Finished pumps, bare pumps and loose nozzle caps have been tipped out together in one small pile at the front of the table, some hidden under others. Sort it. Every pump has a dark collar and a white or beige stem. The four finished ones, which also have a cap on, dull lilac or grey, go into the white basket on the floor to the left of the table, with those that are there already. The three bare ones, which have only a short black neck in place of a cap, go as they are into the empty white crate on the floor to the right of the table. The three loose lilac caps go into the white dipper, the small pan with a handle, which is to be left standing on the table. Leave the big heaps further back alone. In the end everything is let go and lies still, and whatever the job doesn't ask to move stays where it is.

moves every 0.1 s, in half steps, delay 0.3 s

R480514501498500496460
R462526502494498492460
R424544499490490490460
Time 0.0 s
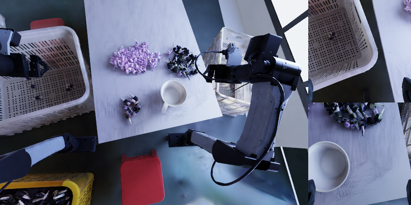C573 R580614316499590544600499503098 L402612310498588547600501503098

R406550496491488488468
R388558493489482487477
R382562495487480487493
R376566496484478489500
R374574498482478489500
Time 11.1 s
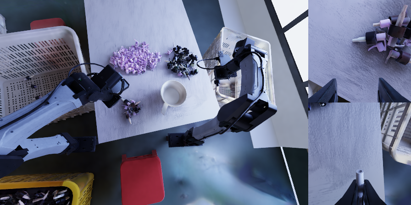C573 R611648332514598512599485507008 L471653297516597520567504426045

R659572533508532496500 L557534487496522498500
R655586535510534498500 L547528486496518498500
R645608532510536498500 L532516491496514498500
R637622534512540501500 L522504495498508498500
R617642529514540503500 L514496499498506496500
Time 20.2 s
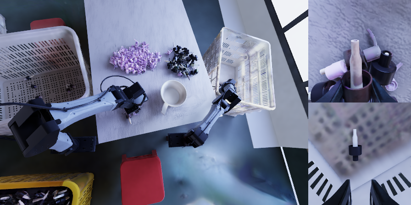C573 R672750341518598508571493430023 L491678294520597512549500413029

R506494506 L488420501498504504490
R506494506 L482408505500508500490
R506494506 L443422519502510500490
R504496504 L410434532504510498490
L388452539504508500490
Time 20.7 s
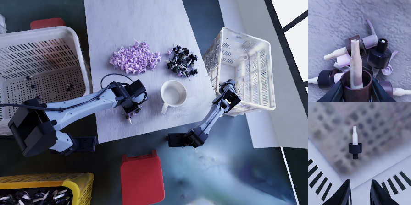C573 R672750341517598507571493430023 L489672292514599508549500413029

L389468531502508502490
L409480520500506502490
L425482517500504498490
L458482508502504496490
L482480499502506494490
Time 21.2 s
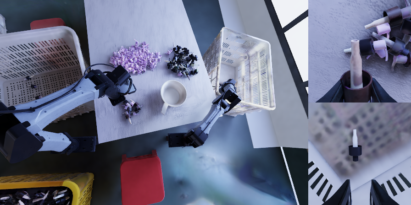C573 R672749342518598508571493430023 L471664300511599509551502414029

L500482494502508492490
L502482494502508492490
L506482492502506492490
L506482492502506492490
L504484494502504494490
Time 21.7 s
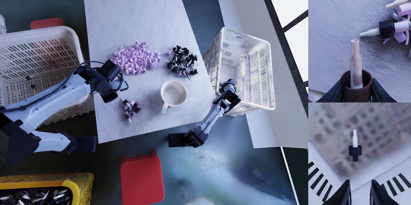C573 R672749342518598508571493430023 L463664303509599509552503414029

L504490496
L502498496
hold
hold
hold
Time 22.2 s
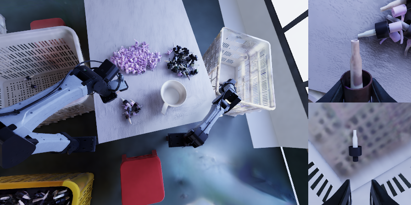C573 R672749342518598508571493430023 L464661302512599510550503413029

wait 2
R502480500500490498514 L478502507498496502490
R502462502498480496514 L454502510498492502490
R502432502496470494508 L425502519498486504490
R511404513498464490500 L407498522498482506490
R512374511496454490500 L395494529498478506490
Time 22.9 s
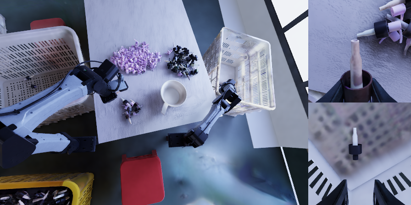C573 R671750341517598507572493431033 L463661302512599509550502413029

R510356508494446490500 L385496531498476506490
R500342500490438492500 L376500533498474508490
R492334494486434493500 L376500535500474508490
R485334487482430495500 L376508539502474508490
R479338483480430495500 L376516543502474508490
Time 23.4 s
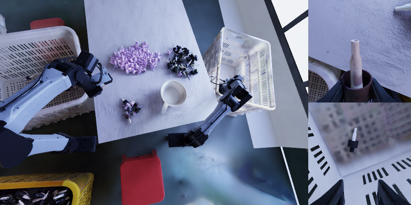C573 R672729342520598510586488450037 L443661308508599509564502423029

R465342478480426495500 L378534549504472508490
R455342476480424495500 L381552555504472510490
R439344471482420495500 L389570557506472510490
R423348471484416495500 L394584553506474508490
R395368467486414497500 L404600548504474508490
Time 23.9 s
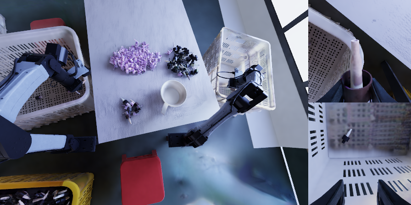C573 R672693341522597512597479487037 L418664314504599510580502440029

R377382469486412497500 L410610544504476508490
R357406464488414499500 L422618543504478508490
R350422461490418500500 L428622537504478508490
R342446455494424502500 L436626535506480506490
R338462453496430504500 L443628531506480506490
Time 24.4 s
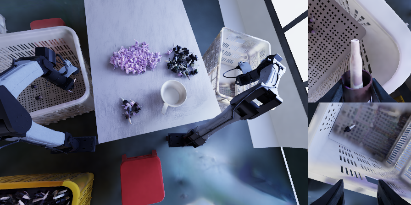C573 R658662335522596518590473534037 L400681320501600509589503455029

R334480451498436506500 L449632526504480506490
R334492451498440506500 L455634524504480506490
R332502448498442506500 L461636518502480506490
R334504447500446506500 L465636514502480504490
R336506445500448506500 L465636514502480504490
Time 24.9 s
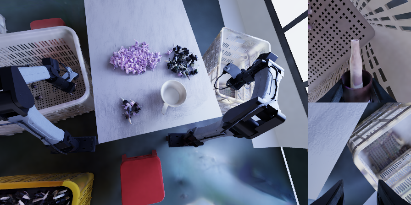C573 R626650324514596524567473569037 L391706323500600507593502464029

R338506445502452506500 L465634518502480504490
R340508445502454506500 L465632522502480506490
R340508443500458504500 L465634518502482506490
R342508443502462504500 L467636511500482504490
R348508443502466502500 L470638503498482504490
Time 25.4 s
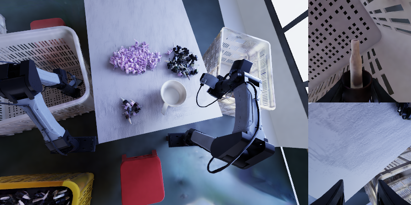C573 R592649313505595530539471588037 L388733323501600503596500472029

R352510445504468500500 L472634499496482504490
R354510451506470498500 L476628495496482504490
R352518455510470496500 L478612493496484504490
R349522463516472499500 L478600489494484504490
R345532467518472501500 L481584487494486504490
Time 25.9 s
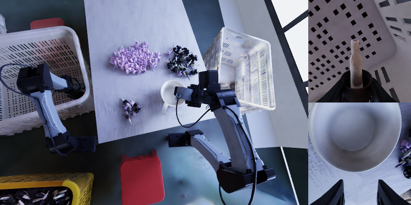C573 R558648301492593536505465593037 L385758325501600502598499479029

R343538471520472501500 L483576485494488504490
R347552471520472499500 L487566477494488502490
R351560469520470499500 L491560474492490502490
R375558474518474499500 L491554472492490502490
R393554479516478499500 L493550476492492502490
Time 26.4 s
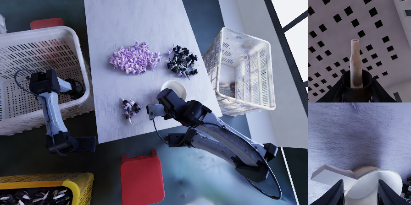C573 R525654289480591538473458587037 L382774327501600502599500484029

R421544484512484499500 L495540474492492502490
R441542483508486494500 L495532470492492502490
R464528492506494496500 L498526466490492502490
R480518499 L497524468490492502490
R488508505 L497524468492494502490
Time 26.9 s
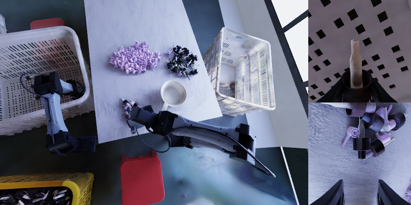C573 R504666281476589539454454576037 L381779328501600503599500486029

R494508506 L497524468492494502490
R494508504 L499522470492494502490
R496508502 L499514482494496502490
R496508502 L498504496
R496504502 L496496506
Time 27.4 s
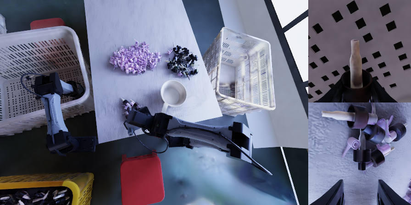C573 R501668280475588540453453574037 L381781325500600500599500487029

L498496506
R496496502 L500496504
R496496500 L500496504
R498496500 L500496504
R496496500 L500496504
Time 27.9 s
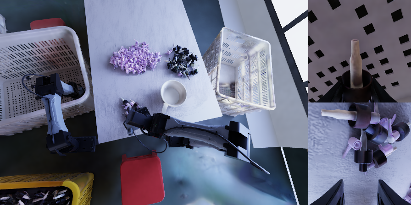C573 R501669280477588541452453574037 L381783323500600498599500489029

R498496500 L500496504
L500496504
L500496504
L500498502
L500498504
L500498504
hold
L500498504
L500498504
L500498504
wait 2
R490510508500498502500 L500498504502500500516
R479520515500496504500 L500498504502500500516
R477532521 L500498502502500500512
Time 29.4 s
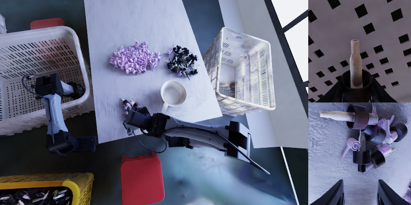C573 R500669280476588541452453574037 L381783323500600498599500489029

R479540521
R485540519
R489542516 L500498504
R495544512498498498500 L498498506
R497544512 L498496506
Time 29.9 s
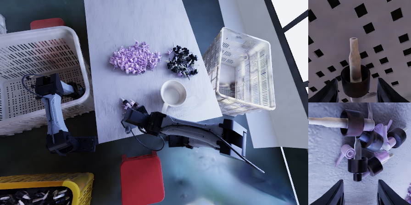C573 R497672283475588541453452574037 L381783323500600498599500489044

R500542510 L498496506
R502538508 L500498504
R504536508 L498498504
R504536506 L498498504
R508536506496498496500 L500498504
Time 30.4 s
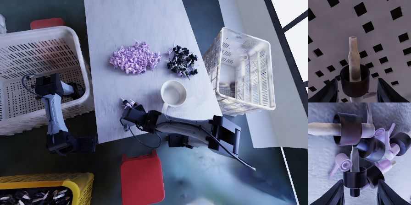C573 R495677285475588541453452574037 L381783323500600498599500489044

R510536504496498494500
R512530503496498496500
R510524500
R510520498
R510520498
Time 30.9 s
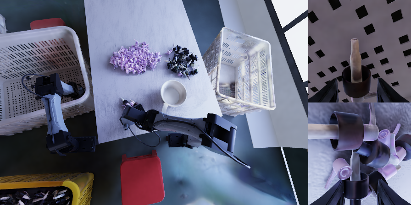C573 R495680287475588541453452574037 L381783323499600499599500489044

R512520499
R512520499
R510518498
R504510498
R502504498
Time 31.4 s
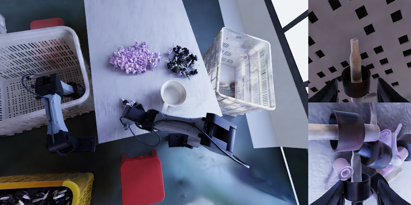C573 R495681287475588541453452574037 L381783323500600499599500489044

hold
hold
hold
R500498500500500500483
R500498500500500500483
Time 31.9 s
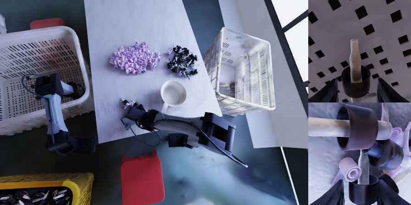C573 R496683287476589540451454574037 L381783324500600499599500489044

R500498500500500500491
R500498500500500500492
R500498500500500500492
R500498500500500500492
R508490496498500496490
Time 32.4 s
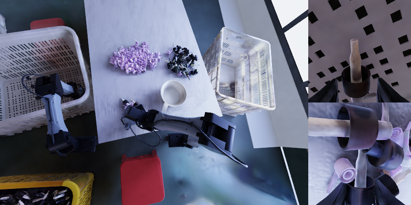C573 R496683287476589540451454574029 L381783324500600499599500489044

R516480495496500492490
R518464491492500490490
R516446493492500490490
R514426493490500492490
R518412491488500491490
R540404496480508495490
